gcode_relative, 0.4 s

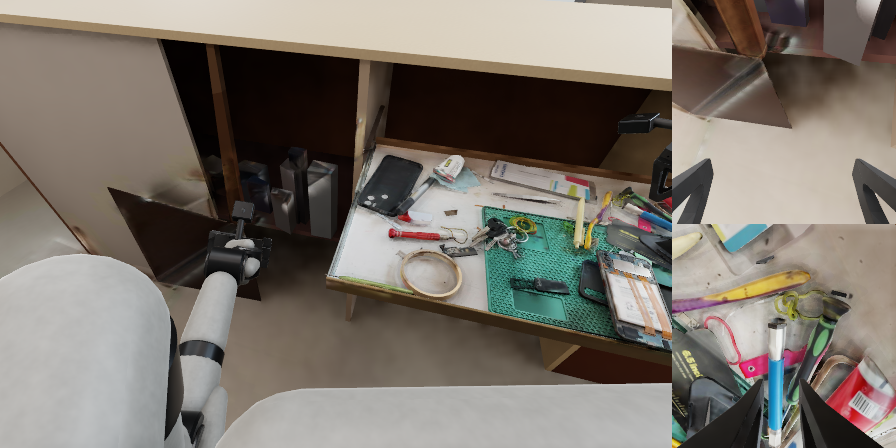R 490 -504 58, 1 -1 -100, 59 -81 1, 22. L 598 273 -195, 75 13 -65, -1 -98 -21, 89. Base. Camera 63 60 419, 70 -2 -71, -2 -100 1

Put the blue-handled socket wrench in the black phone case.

T1 G91 G1 X-6.5 Y0.8 Z-26.0 A0.8 B0.5 C-2.7 S22.7
